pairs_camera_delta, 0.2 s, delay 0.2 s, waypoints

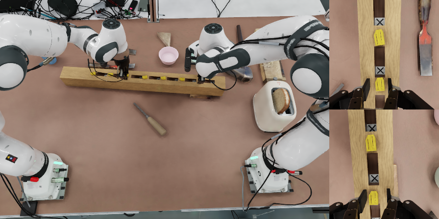R 188 -164 1143, 0 42 91, 9 -90 42, 40. L -209 -186 1160, -1 43 90, 9 -90 43, 37. Camera 1073, 1 -43 -90

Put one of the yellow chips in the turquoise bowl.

R: position x=+1 y=+1 z=+0 rotation rx=-0.1 ry=+0.1 rz=+0.0 grip=-40 | L: position x=+0 y=+0 z=+3 rotation rx=+0.1 ry=-0.1 rz=+0.2 grip=-37
